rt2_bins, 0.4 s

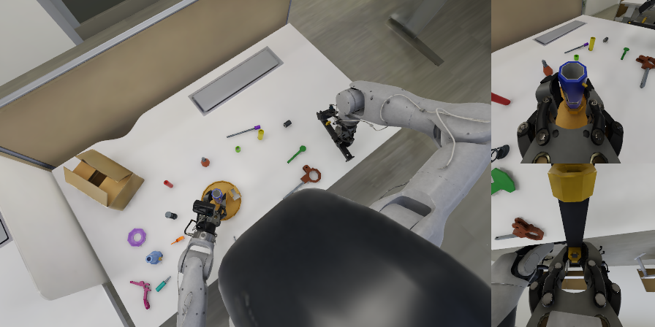R 243 -516 100, -29 6 -96, -21 -98 0, 23. L 371 6 129, 62 -75 -22, -77 -64 0, 39. Camera 189 17 1007, 24 -18 -95, -61 -79 0

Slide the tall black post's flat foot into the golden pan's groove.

0 133 162 145 146 100 149 244 128 128 128 128 128 128 222
